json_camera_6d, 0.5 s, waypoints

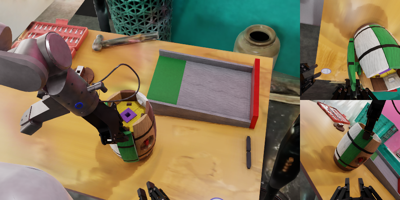R -7 192 642, -23 -57 79, 71 -66 -26, 18. L -57 75 652, 43 49 76, -7 -82 57, 11. Camera 725, -8 -62 -78
{"right": {"position": [-0.007, 0.192, 0.642], "rotation": [-0.665, -0.500, -0.555, 0.709, -0.656, -0.259], "gripper": 0.018}, "left": {"position": [-0.057, 0.075, 0.652], "rotation": [-0.902, 0.295, 0.315, -0.068, -0.818, 0.571], "gripper": 0.011}}

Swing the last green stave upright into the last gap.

{"right": {"position": [-0.007, 0.192, 0.642], "rotation": [-0.664, -0.499, -0.556, 0.709, -0.657, -0.258], "gripper": 0.017}, "left": {"position": [-0.058, 0.067, 0.658], "rotation": [-0.906, 0.230, 0.356, 0.009, -0.830, 0.558], "gripper": 0.000}}
